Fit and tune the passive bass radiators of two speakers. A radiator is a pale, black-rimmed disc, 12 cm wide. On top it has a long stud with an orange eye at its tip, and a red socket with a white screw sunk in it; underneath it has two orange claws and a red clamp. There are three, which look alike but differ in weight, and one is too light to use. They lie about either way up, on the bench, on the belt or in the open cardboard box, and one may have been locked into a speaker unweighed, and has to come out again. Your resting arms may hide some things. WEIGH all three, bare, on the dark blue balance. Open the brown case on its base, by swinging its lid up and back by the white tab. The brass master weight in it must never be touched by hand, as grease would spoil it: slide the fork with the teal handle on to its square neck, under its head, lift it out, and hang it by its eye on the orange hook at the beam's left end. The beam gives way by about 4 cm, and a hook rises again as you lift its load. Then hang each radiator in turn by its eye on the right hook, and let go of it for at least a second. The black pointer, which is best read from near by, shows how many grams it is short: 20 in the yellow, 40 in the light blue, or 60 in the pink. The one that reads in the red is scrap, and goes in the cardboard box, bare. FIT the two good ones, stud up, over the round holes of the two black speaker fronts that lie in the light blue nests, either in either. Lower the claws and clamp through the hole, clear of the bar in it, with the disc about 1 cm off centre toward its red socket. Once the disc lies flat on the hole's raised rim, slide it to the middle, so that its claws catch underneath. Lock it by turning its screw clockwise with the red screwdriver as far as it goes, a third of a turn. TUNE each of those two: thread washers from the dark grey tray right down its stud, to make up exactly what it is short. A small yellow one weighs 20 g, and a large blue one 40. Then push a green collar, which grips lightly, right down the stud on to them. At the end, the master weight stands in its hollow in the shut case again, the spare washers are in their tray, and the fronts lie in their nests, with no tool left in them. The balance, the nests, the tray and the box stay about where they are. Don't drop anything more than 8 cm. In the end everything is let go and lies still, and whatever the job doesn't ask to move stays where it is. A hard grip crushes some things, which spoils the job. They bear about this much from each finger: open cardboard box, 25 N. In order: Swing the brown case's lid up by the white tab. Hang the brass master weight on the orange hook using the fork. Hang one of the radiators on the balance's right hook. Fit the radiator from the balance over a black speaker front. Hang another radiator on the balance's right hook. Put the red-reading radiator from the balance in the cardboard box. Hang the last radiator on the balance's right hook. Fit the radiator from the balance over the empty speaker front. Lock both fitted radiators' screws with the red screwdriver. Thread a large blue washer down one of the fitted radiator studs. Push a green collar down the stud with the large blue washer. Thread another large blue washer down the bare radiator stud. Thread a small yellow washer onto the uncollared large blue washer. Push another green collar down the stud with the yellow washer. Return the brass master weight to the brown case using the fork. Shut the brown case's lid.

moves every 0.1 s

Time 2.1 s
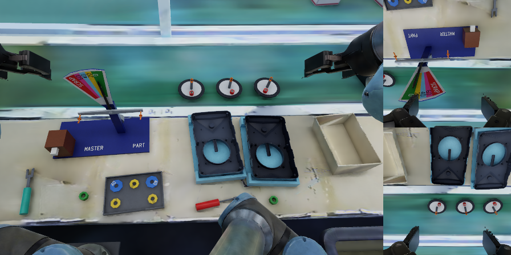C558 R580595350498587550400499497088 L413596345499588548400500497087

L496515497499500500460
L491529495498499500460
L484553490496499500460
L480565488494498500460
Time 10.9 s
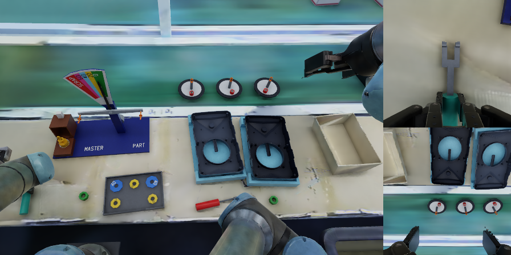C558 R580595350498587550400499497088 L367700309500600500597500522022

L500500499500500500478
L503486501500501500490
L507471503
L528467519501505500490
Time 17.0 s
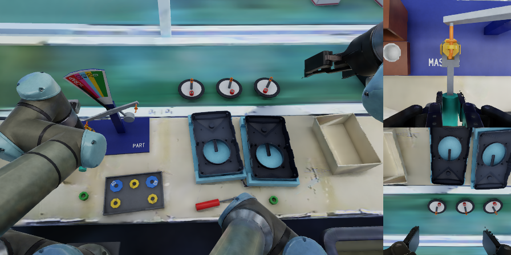C558 R580595350498587550400499497088 L417678338500600500600500509023

L501500480
L501500477
L500500485
L500500493
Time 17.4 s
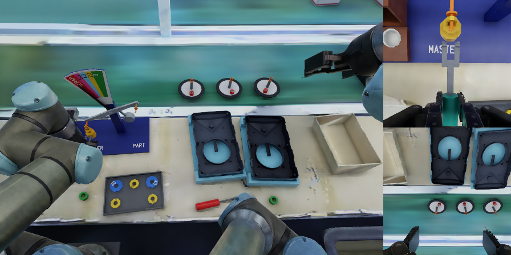C558 R580595350498587550400499497088 L417678331500600500600500509023

hold
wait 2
L488503495500499500490
L477506491
L457511483500497500490
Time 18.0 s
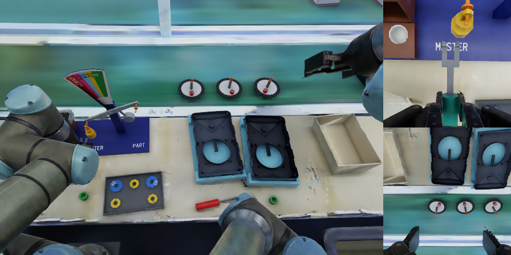C558 R580595350498587550400499497088 L412680329500600500599500510023

L447514479500496500490
L436517474500495500490
L434518473500495500490
L433518473500495500490
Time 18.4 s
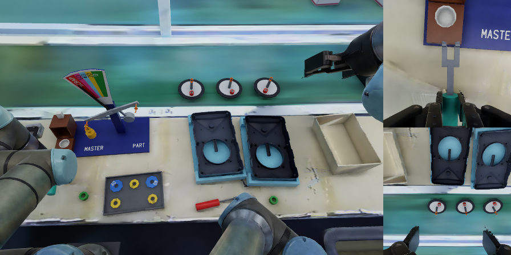C558 R580595350498587550400499497088 L390686319500600500599500516023

L433518473500495500490
L439517475500495500490
L444516477500496500490
L465519486
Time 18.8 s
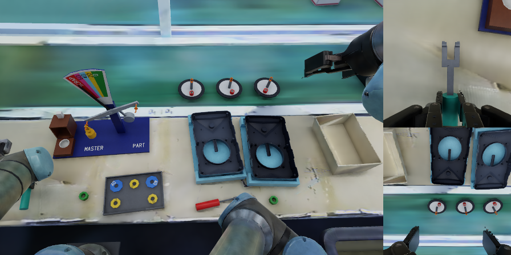C558 R580595350498587550400499497088 L370692310500600500598500522023

L481524493
L496522499
L498517499
L500508500500500500520
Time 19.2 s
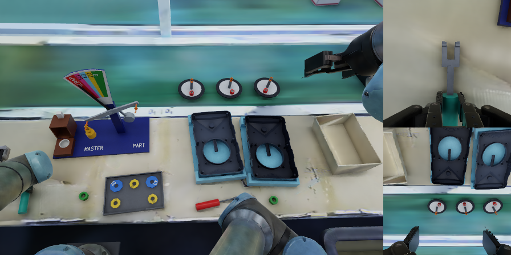C558 R580595350498587550400499497088 L367698309500600500598500522023

L500504499500500500520
L500500500500500500520
L500500500500500500510
hold
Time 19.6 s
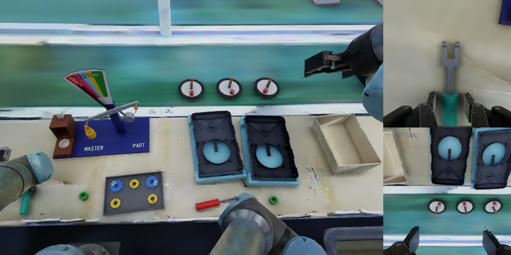C558 R580595350498587550400499497088 L367699309500600500598500522043

hold
R492510508500500500460 L500491500
R484520517501500500460 L500481500
R470537531502500500460 L499474500
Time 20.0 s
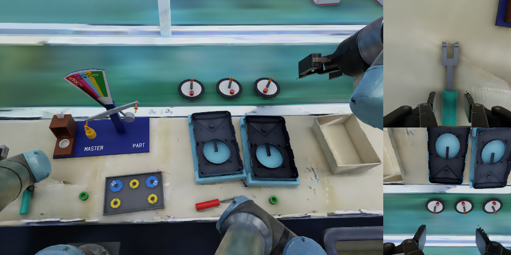C558 R577598353498587550400499497072 L367696309500600500598500522043

R463546538502500500464 L499476500
R456554544502500500479 L500485500
R455555544502500500489 L500493501
R455556545
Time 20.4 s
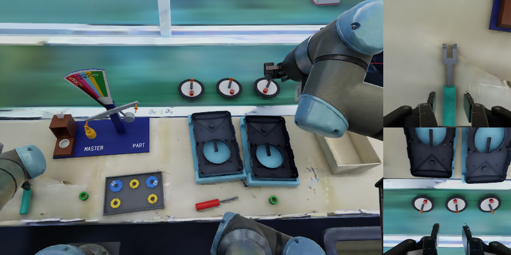C558 R560618369498585553400500497035 L367690309500600500598500522043

R455556545502500500500
R455556546502500500500
R455556545503499500500
R455556545
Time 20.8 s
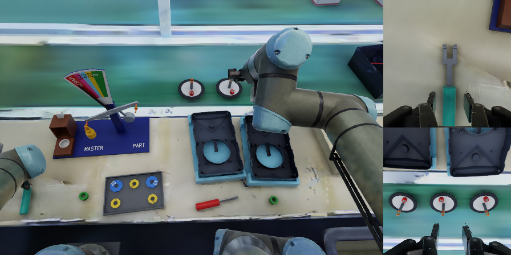C558 R544637385498583556400500497035 L367690309500600500598500522043

R455556545502500500500
R455556546502500500500
R455555546
R455555546502500500500
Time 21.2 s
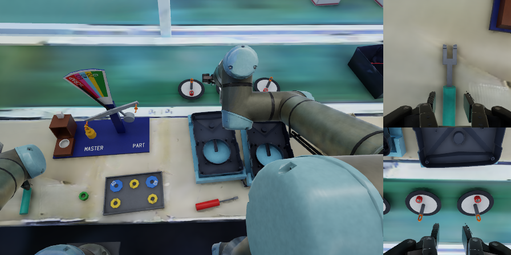C558 R527657401498582558400500496035 L367690309500600500598500522043

R455555546503500500500
R457553544503500500500
R458552543
R466541534501500500500
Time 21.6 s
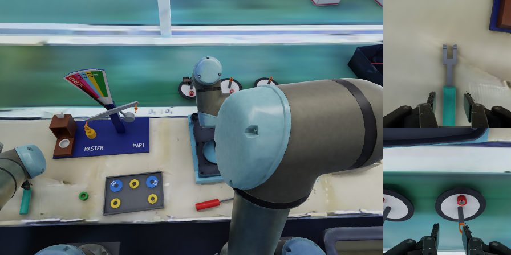C558 R512676416498580560400500496035 L367690309500600500598500522043

R474532526502500500500
R487516512
R494507505
hold
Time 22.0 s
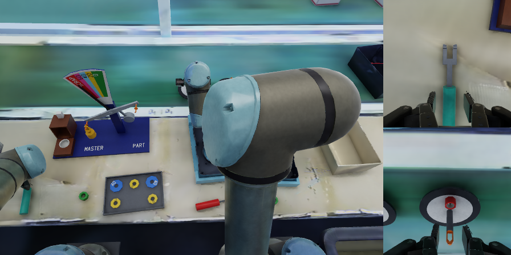C558 R507682421497579561400500496035 L367690309500600500598500522043

hold
R500506507
R500513515
R501519520
R501520518
R501516513
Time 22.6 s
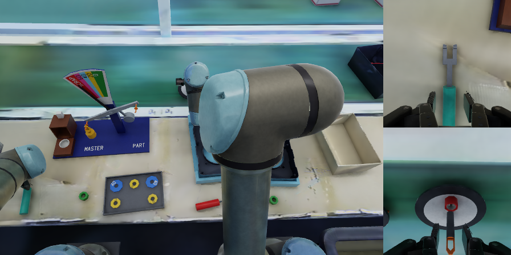C558 R506688427498579561400500496035 L367690309500600500598500522043

R500513510
R500507505500500500465
R500504503500500500465
R501501501500500500466
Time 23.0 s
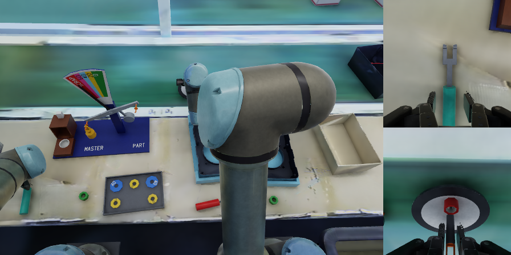C558 R506690428498579561400500496016 L367690309500600500598500522043

R501501501500500500481
R501501500500500500487
R500501500500500500487
R500501500500500500487
R499486498
R499471496
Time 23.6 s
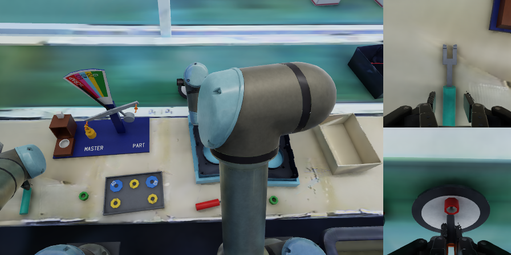C558 R506688428498579561400500497013 L367690309500600500598500522043

R493450479
R488441464
R482438447500499500490
R481440444
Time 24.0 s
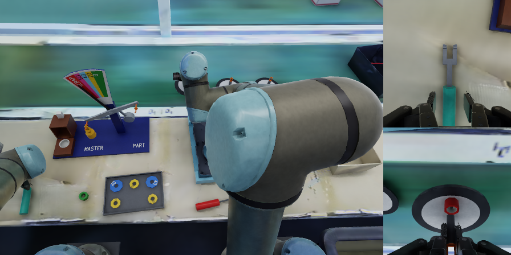C558 R503669415497579561400500496013 L367690309500600500598500522043

R473451437500498500490
R468460434
R461477430501498500490
R458486429
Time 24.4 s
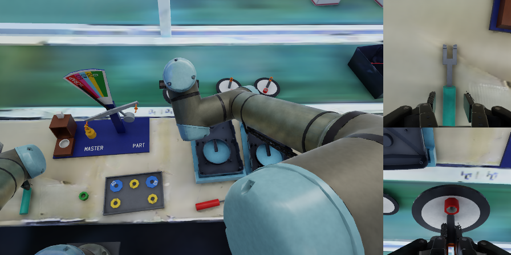C558 R492657391496579561400500494013 L367690309500600500598500522043

R455496428501498500490
R455497429
R455498429
R455498429500499500490
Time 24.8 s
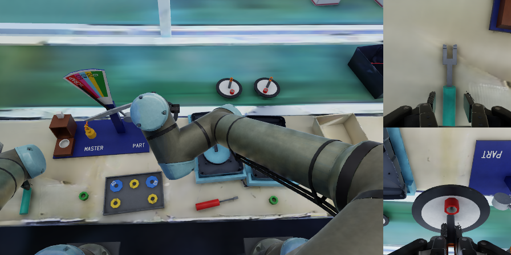C558 R476656365495579561400500493013 L367690309500600500598500522043

R453498446
R452498464500498500490
R464498494
R478499509
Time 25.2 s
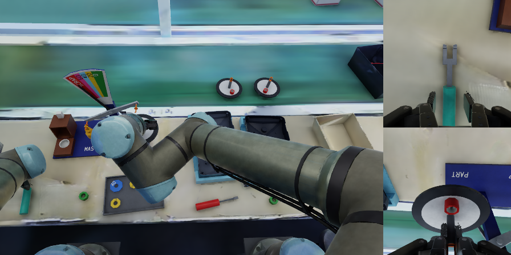C558 R462656354494579561400500491013 L367690309500600500598500522043

R493499514
R497499506
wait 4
R500499504
R499499508500500501490
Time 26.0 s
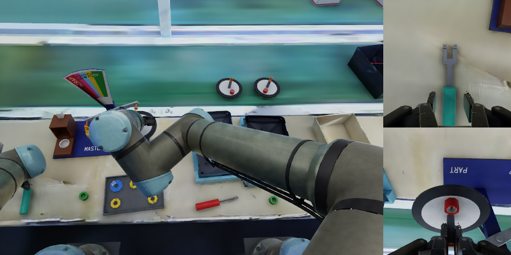C558 R460656357494579561400500491013 L367690309500600500598500522043

R499499512
R499500512
R499500512
R499500512
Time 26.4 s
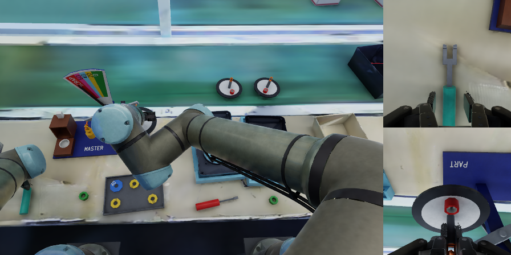C558 R460656360494579561400499491013 L367690309500600500598500522043

R499504509
R500509505
R502513502
R504515501
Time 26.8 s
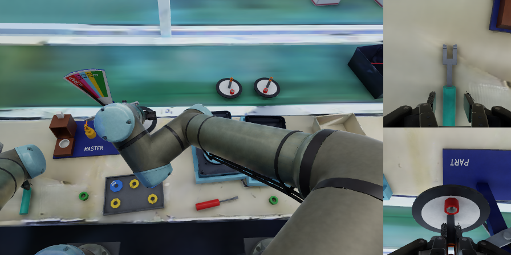C558 R460658363494579561400499491013 L367690309500600500598500522043

R503510500500500500527
R502505500500500500527
R500501500500500500527
R500500500500500500517
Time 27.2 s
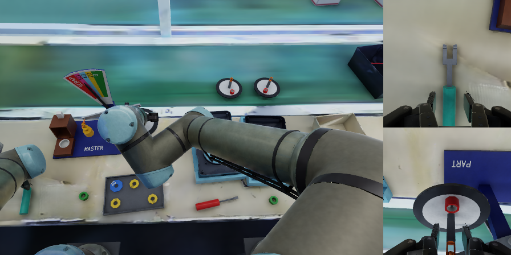C558 R461661363494579561400499491038 L367690309500600500598500522043

R500500500500500500505
hold
hold
hold
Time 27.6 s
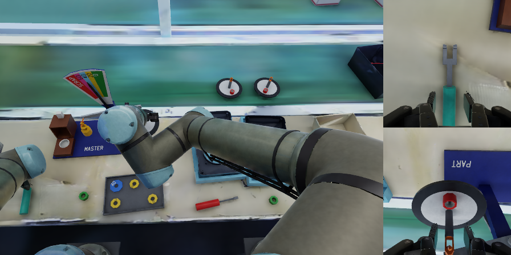C558 R461661363494579561400499491040 L367690309500600500598500522043

hold
R500495496
R500490492
R501486489496500500500
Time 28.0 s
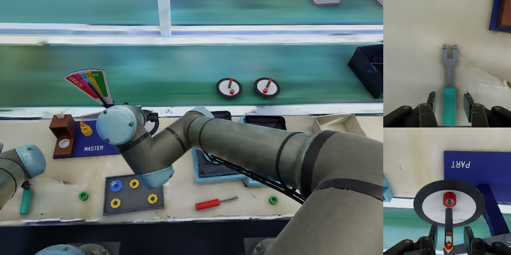C558 R461659361494579561400499491040 L367690309500600500598500522043

R501485490492500499500
R500485493488500499500
R500486496487500499500
R501489497487500499500
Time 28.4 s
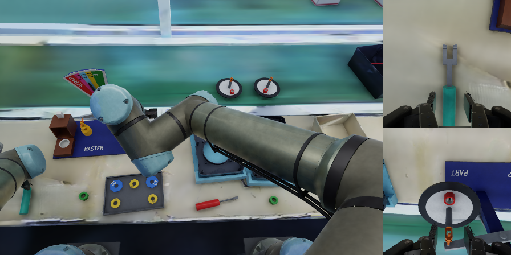C558 R461654359495587549400500491040 L367690309500600500598500522043

R501489497488500499500
R500493498493500499500
R500496500
hold
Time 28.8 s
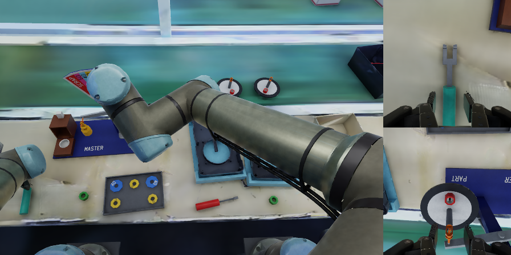C558 R462652358496591541400500491040 L367690309500600500598500522043

hold
R500509503
R501519507500500501500
R502527510
R501527510
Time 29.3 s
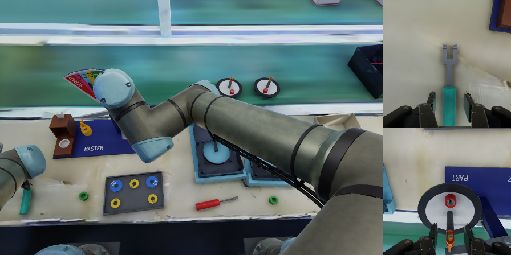C558 R462658361495591542400499491040 L367690309500600500598500522043

R500522508
R500517506
R501509503500500500460
R500505501500500500460
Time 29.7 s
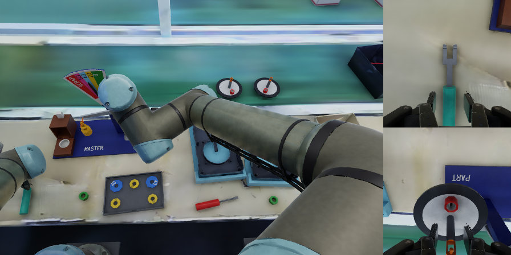C558 R462663363495591542400499491031 L367690309500600500598500522043

R500502499500500500461
R500502500500500500477
R500501500500500500487
R500501500500500500487
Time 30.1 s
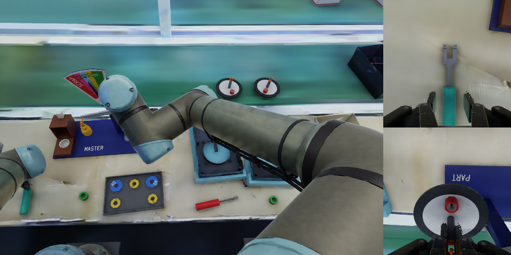C558 R462663363495591542400499491013 L367690309500600500598500522043

R500501499500500500487
hold
R499495500
R497488500500500499490
R496483500
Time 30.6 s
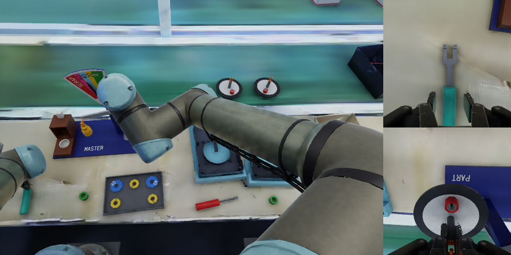C558 R461662362496591542400500491013 L367690309500600500598500522043

R495481500
R496484501
R497485501
R499490500
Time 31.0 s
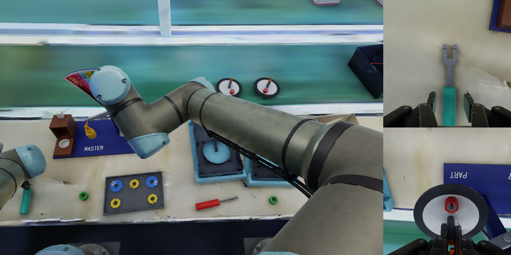C558 R460658362496591542400500491013 L367690309500600500598500522043

R500494498
R500497492
R501498485
R501498479
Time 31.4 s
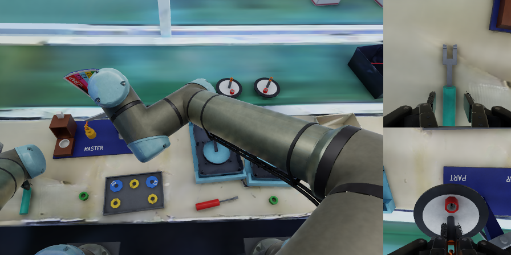C558 R460657360496591542400500491013 L367690309500600500598500522043

R502498477
R513498472
R525498467
R552498474
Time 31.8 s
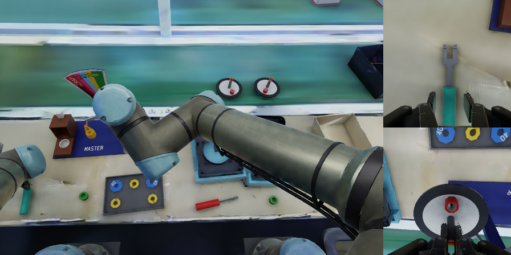C558 R467657349496591542400500491013 L367690309500600500598500522043

R569497485
R583497493501499500490
R582497492
R583498492501498500490
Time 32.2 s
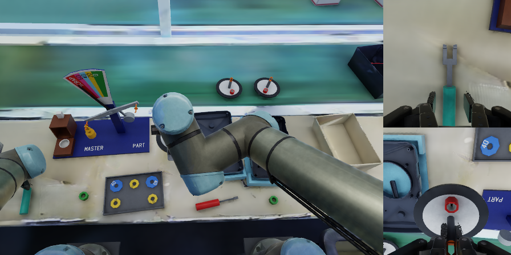C558 R495656346496591542401501490013 L367690309500600500598500522043

R582498492
R583498492
R583499492500499500490
R583501492
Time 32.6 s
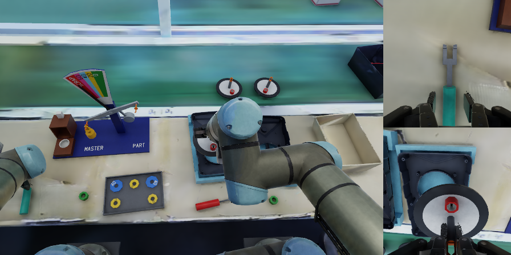C558 R525656344495591542401500488013 L367690309500600500598500522043

R582503493
R581509493500499500490
R581515494
R579524494
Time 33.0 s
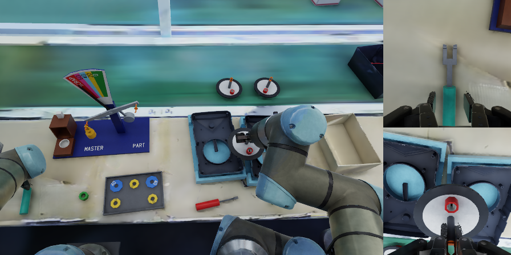C558 R554660342495591542401500487013 L367690309500600500598500522043

R578529495501499500490
R567532496
R558531497
R533529498
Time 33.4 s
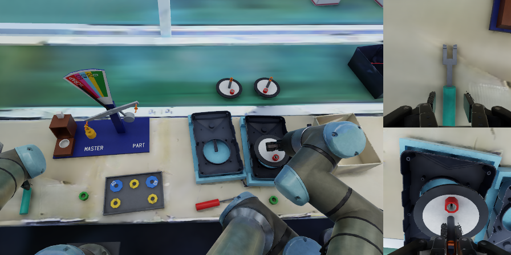C558 R577671342494591542401500486013 L367690309500600500598500522043

R518529499
R502518500
R501508500
hold
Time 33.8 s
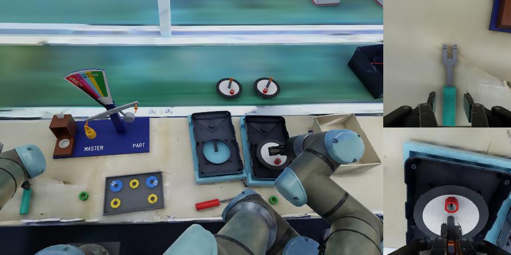C558 R580677341494591542401500486013 L367690309500600500598500522043

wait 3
R500502501
R500505500500499500490
R500509500
R500511500
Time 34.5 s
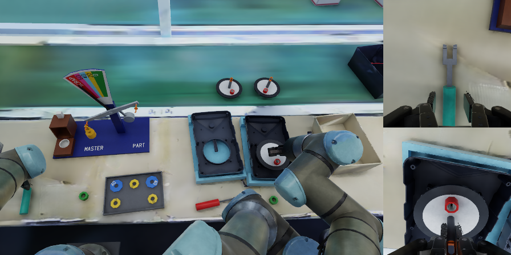C558 R580679341494590542401501485013 L367690309500600500598500522043

R500512500
R500512500
R500510499
R500508500
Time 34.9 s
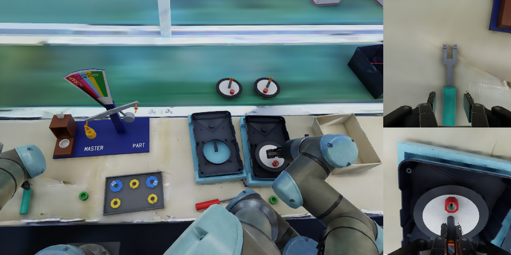C558 R580683341494590542401500485013 L367690309500600500598500522043

R500505500
R500503501
R500501503
R499500505
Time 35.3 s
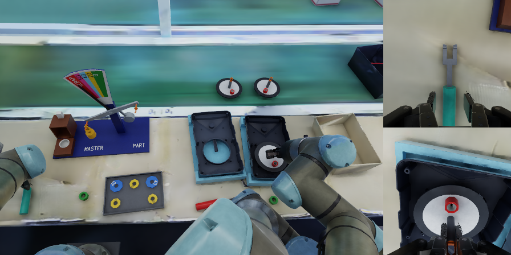C558 R580684342494590542401500485013 L367690309500600500598500522043

R500500507
R500500507
R500500505499500500523
R500499502500500500523
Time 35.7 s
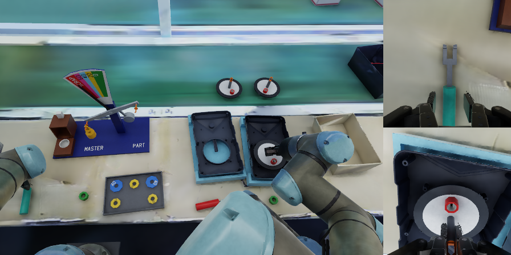C558 R579684344494591542401500485018 L367690309500600500598500522043

R501499500500500500523
R501500499500500500514
hold
hold
